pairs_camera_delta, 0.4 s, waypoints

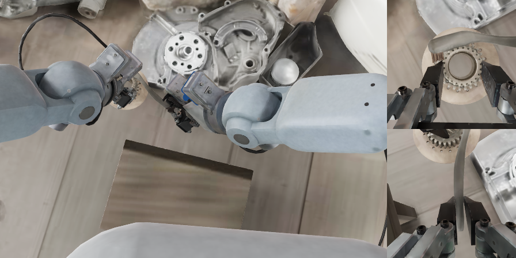R -48 -45 1093, -48 -8 88, 56 -80 23, 10. L -142 -94 1102, 15 -13 98, 73 68 -3, 38. Camera 1186, 0 -28 -96

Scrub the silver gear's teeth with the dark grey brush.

R: position x=+5 y=+7 z=+0 rotation rx=-0.2 ry=-0.2 rz=-0.2 grip=-10 | L: position x=+0 y=+0 z=+0 rotation rx=+0.1 ry=+0.0 rz=+0.1 grip=-18
